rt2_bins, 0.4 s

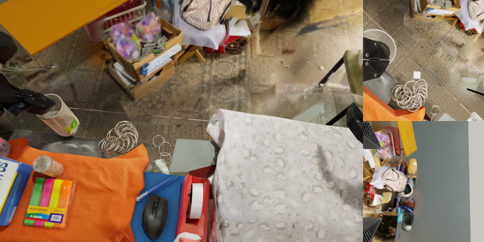R 482 -336 250, 93 26 -26, 27 -96 1, 103. L 438 398 163, 29 -34 -90, -75 -66 1, 1. Camera 169 40 750, 40 4 -91, 9 -100 0

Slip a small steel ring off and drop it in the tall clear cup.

0 128 128 128 128 128 128 0 128 128 127 129 128 128 154
